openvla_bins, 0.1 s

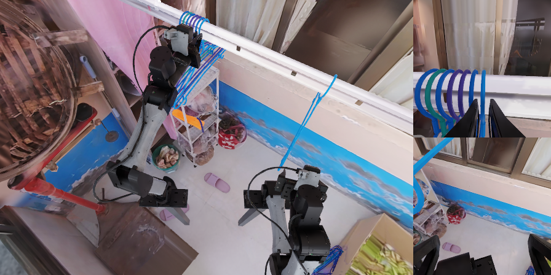R 312 131 737, 31 -53 79, 95 21 -23, 98. L -30 -322 698, 48 -84 25, 87 43 -25, 14. Camera 2034, -2 -45 -89

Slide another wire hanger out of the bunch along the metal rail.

128 128 128 128 128 128 255 129 127 128 128 128 128 36
